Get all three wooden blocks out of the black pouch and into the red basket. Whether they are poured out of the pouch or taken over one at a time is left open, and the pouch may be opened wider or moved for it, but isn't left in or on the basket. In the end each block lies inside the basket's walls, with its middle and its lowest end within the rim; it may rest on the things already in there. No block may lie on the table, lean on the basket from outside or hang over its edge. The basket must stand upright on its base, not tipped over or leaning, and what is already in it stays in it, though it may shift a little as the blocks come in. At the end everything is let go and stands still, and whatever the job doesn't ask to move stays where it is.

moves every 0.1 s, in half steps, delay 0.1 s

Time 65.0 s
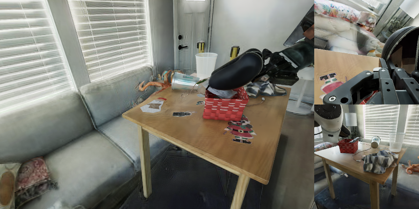C528 R563541358408527472462448576006e680484278

R510514521449496516495e459436599
R507516520451496512495e459440599
R503520516458494507495
R501522514460494507495
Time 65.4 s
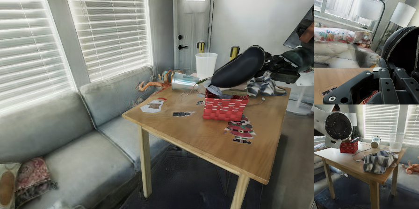C528 R566538362406509468467463587006e677477287

R501520512460494507495
R501518512458494507495
R498522506468494502495
R494524502478496500495
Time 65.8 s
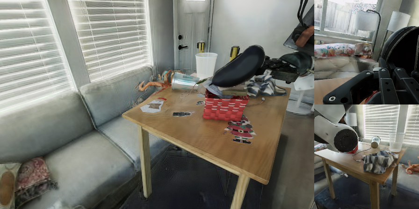C528 R568538365406496467469477592006e673472296

R492522497484496497495
R489524493488496495495
R491522491490496495495
R491520489490496495495
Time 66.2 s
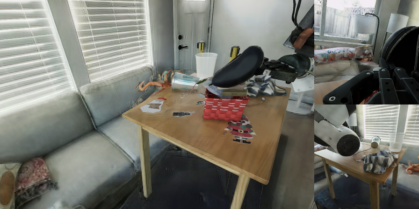C528 R569538366406494467469480593006e671471300

R491518491492496497495
R493516492494498496495
R496512496
R500506500
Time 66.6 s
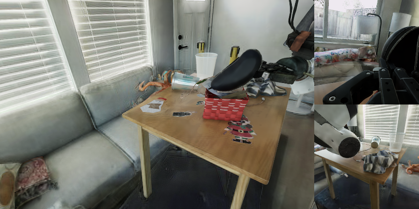C528 R567540365406494465466484593006e671470302

hold
hold
hold
hold
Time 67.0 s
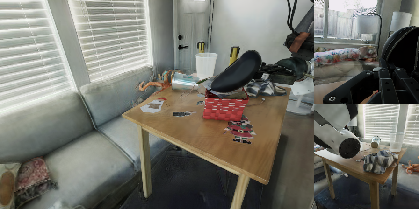C528 R567541365406494465466485593006e671470303

hold
hold
hold
hold
hold
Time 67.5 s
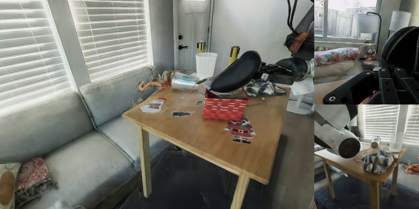C528 R567541365406494466467485593006e671470303

hold
hold
R500502496
R500504496
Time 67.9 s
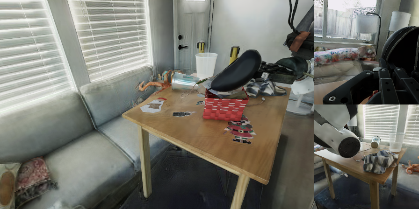C528 R567540365406494466467485593006e671471302

R500504496
R500504496
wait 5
R508480505514496493495
R515458511527492488495
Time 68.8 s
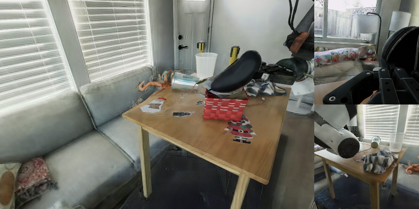C528 R567541364406495466467485593006e671471301

R522442521539488481495
R528430530543486479495
R531440542544486477495
R532456550544486475495
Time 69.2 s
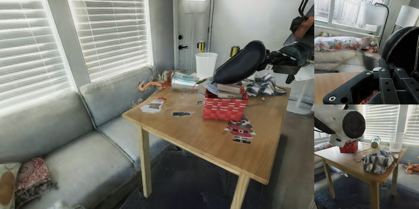C528 R570534367408508461460471587006e674473295

R530482562544486475495
R529500570544484473495
R530512578544482473495
R528520584544480473495
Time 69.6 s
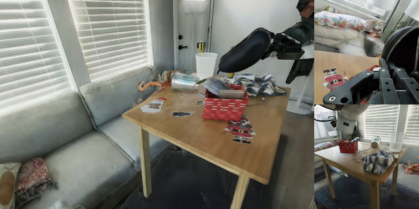C528 R576529375412528461453457577006e674474293

R524524587544480473495
R520528589544478473495
R520528589546478473495
R520526589546476473495
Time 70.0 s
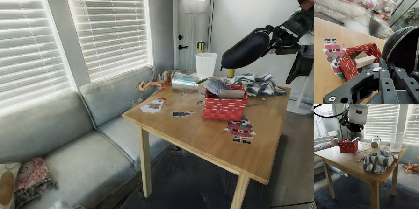C528 R582530384418544464444449565006e671472297

R518528587546476473495
R516530585544476473495
R510536580544476473495
R505542576544476471495
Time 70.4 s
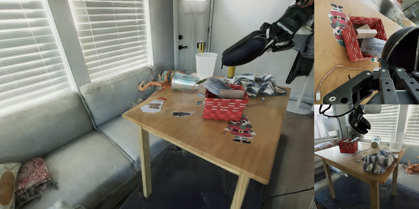C528 R587533397428563473432442546006e667469301

R497546564544476471495
R492548557544476473495
R487550549544476473495
R487554541542476473495
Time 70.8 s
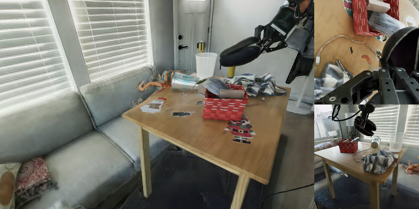C528 R589538407438577485422443527006e664468303

R484562533542478473495
R482566527542478473495
R480570523544476473495
R479572520544476473495
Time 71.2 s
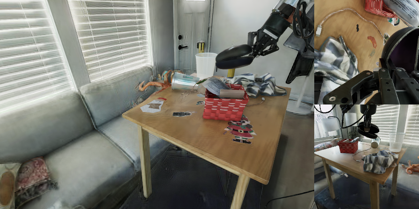C528 R587544413450586500414450510006e663467303

R481572517544476475495
R483572515544476475495
R487572513544478473495
R487572513542478473495
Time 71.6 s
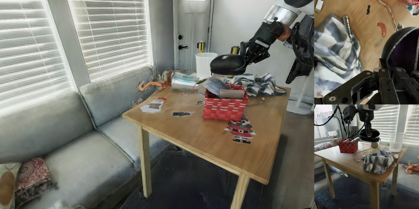C528 R584553418459590517409460492006e661467302

R487570513542478473495
R489568513538478473495
R493558511528482476495
R496556506519486481495
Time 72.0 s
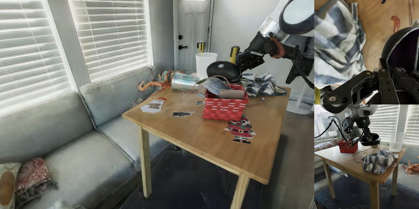C528 R582560420467588535406473478006e658466301

R498550506511490485495
R498548506507492487495
R498546504505494488495
R498544504505494490495
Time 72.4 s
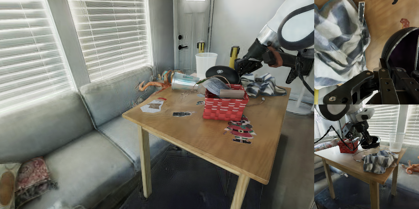C528 R582564421470586541406479473006e655466301

R498544502503494490495
R498544502501494490495
R498540502499494492495
R496534502499496492495
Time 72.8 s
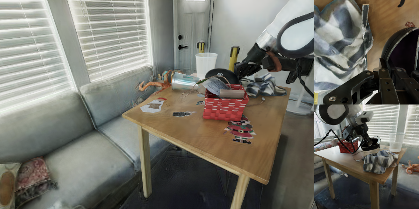C528 R582567421471585543406482472006e653465302

R496528502497496492495
R496526502497496492495
R496524502497496492495
R498524502497496492495
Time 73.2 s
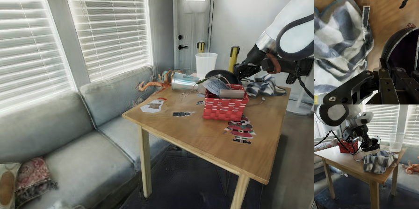C528 R582568421471585543406482472006e652465303

R498520502498496494495
R498514504
R496504506
R496498506
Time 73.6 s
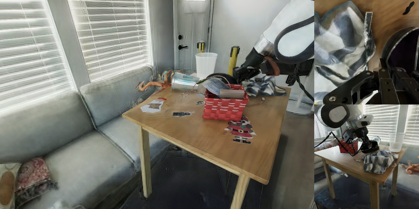C528 R582571420473587541406484471006e651464305

R496494504
R498496502
hold
hold
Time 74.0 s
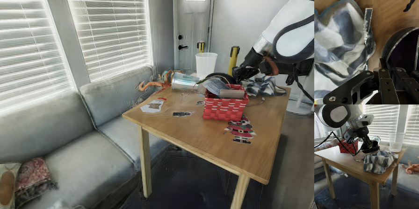C528 R582571421473587542406485471006e650464306

R500500498500498500514
R500500498500498500514
R500500498500500500513
R500500498500500500505
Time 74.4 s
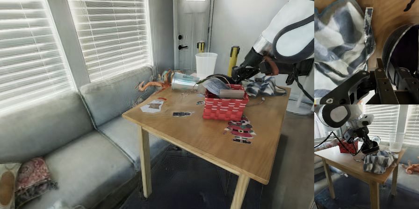C528 R582571421473587542406485470015e650464306

hold
hold
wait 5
R507480487
R514458477
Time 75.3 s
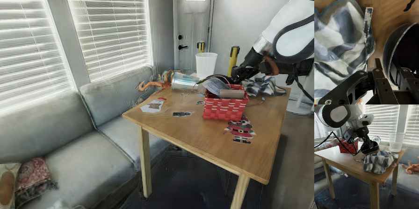C528 R582571421473587542406485470020e650464305

R519438463498500500500
R524424448494502500500
R521414426484502499522
R516408409474504500522
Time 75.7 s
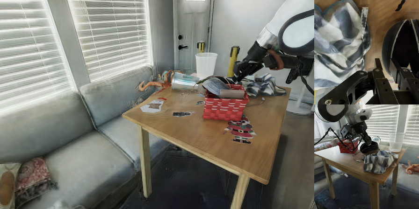C528 R582564418472587540406485469021e655466298

R507406395468506500537
R496404388464506503529
R486408383462504503538
R482410383460504503529
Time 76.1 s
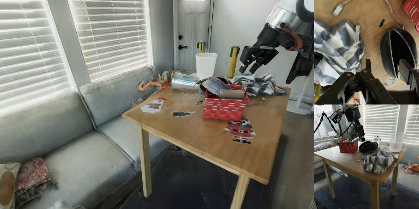C528 R584553406475592530405483472048e662471287

R483424399464504505531
R484436415468504504522
R486460443476504504513
R487478463484502503505
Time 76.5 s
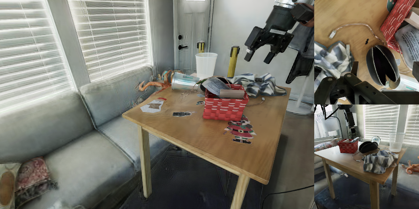C528 R583540391475596514405479476086e667475282

R488490477488502503500
R489496481490502503500
R489496483490502503500
R489496483492502503500
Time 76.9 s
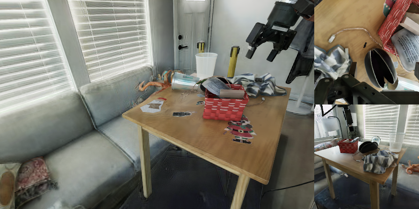C528 R583539389475596512405478477088e668475282

R491494489494502502500
R493496492
R496498496
hold
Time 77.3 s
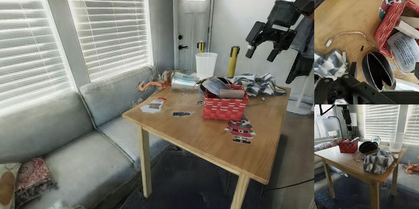C528 R582538388474596510405476479088e668475282

hold
hold
hold
hold
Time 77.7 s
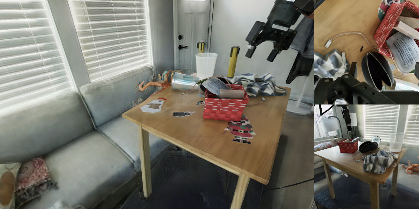C528 R582538387474596509405476479088e668475282

hold
hold
hold
hold
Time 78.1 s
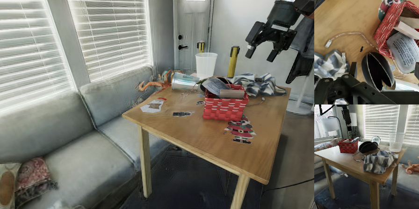C528 R582538387474596509405476479088e668475282

hold
hold
hold
hold
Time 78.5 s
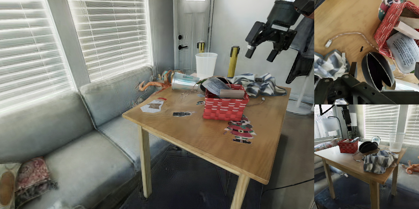C528 R582538387474596509405476479088e668475282

done
